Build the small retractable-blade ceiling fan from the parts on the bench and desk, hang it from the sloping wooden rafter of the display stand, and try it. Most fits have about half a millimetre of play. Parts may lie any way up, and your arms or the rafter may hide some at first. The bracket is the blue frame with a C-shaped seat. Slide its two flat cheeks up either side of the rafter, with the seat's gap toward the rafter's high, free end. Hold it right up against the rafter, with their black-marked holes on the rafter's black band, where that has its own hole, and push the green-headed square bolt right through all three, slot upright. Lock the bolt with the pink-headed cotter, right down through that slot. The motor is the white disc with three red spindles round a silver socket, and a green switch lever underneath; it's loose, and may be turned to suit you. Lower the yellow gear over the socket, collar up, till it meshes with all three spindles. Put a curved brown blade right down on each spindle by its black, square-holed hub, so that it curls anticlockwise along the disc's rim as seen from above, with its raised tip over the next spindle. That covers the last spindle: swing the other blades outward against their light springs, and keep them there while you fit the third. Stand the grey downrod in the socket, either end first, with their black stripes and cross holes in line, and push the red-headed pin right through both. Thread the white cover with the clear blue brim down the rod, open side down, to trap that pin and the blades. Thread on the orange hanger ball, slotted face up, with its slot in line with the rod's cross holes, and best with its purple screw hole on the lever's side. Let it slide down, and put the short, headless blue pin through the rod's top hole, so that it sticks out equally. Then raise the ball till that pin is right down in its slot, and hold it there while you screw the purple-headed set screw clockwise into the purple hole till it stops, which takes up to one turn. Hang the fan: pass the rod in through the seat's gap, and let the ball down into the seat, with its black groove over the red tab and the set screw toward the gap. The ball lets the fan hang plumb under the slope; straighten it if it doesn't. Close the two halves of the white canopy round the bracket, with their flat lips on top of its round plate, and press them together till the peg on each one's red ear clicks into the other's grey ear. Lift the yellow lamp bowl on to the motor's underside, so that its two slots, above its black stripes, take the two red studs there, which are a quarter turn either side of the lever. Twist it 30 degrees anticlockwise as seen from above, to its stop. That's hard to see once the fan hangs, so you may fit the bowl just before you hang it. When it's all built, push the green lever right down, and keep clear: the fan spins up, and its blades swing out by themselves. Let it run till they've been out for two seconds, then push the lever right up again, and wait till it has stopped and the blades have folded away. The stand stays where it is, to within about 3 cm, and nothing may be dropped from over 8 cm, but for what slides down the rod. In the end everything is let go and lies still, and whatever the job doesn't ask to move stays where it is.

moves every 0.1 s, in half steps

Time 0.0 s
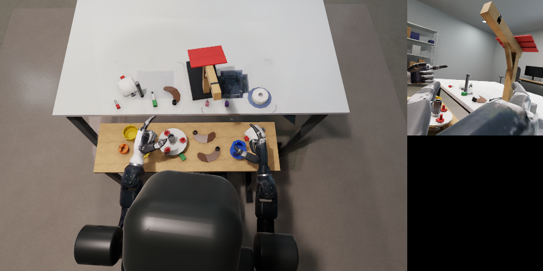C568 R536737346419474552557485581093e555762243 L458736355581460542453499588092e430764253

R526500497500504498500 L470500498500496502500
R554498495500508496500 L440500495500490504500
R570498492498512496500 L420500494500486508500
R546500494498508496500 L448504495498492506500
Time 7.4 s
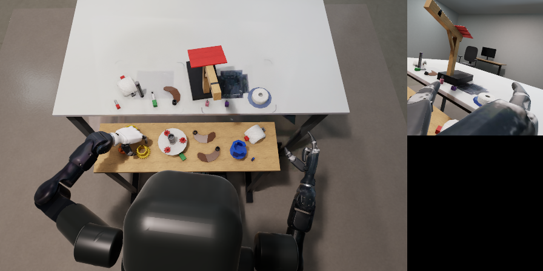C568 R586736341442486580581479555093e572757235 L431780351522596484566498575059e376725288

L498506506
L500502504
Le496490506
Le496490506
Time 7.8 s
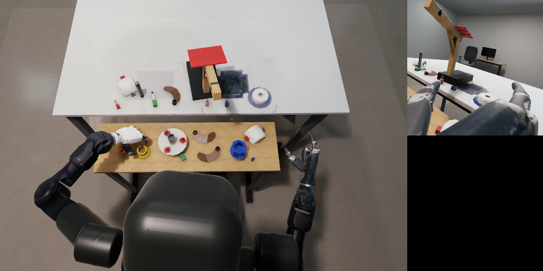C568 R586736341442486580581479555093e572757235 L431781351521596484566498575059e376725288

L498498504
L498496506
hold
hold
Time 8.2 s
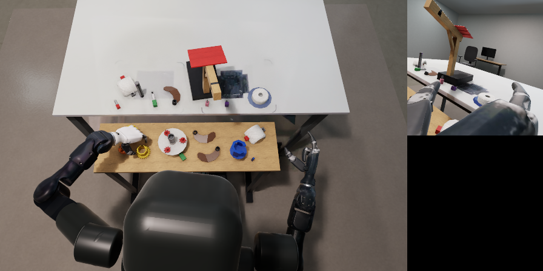C568 R586736341442486580581479555093e572757235 L431780351521597484566498575059e376724289

hold
hold
hold
L500508498500498500500
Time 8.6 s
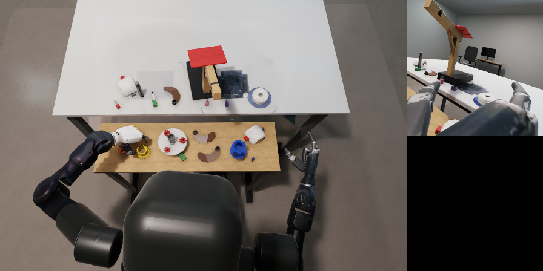C568 R586736341442486580581479555093e572757235 L431780352521597485566498575059e376724289

L500516496500496500500
L502520494
L502522492
L504520492e498494506
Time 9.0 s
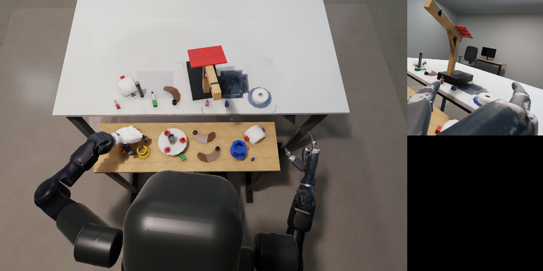C568 R586736341442486580581479555093e572757235 L431783352521597485565497576059e376725289

L504520492e498490508
L502518494
L500510502
L502508500
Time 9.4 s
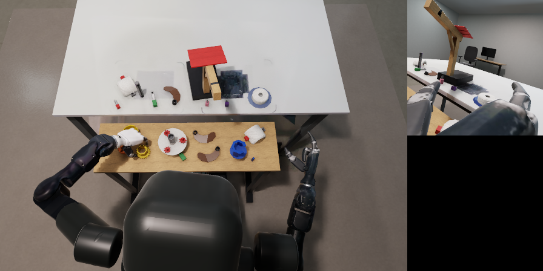C568 R586736341442486580581479555093e572757235 L431785351521597485564498576059e376724289

L502506498
L504504498
L502502498
L502504498
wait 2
L502500498500500500460
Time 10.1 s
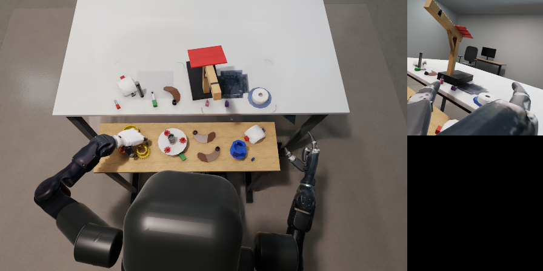C568 R586736341442486580581479555093e572757235 L431786351521597485565498576050e376724289

L500500500500500500460
L500500500500500500465
L500498500500500500465
L500498500500500500465
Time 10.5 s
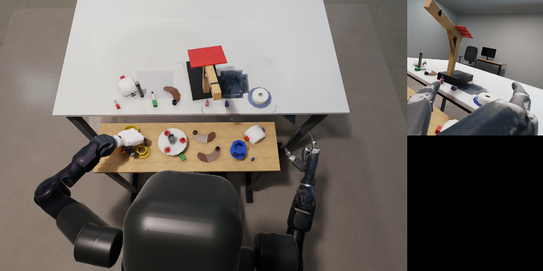C568 R586736341442486580581479555093e572757235 L431786351521597485565498576041e376724289

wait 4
L500482500
L500462500
L512436505500496502490
L523414515502492502490
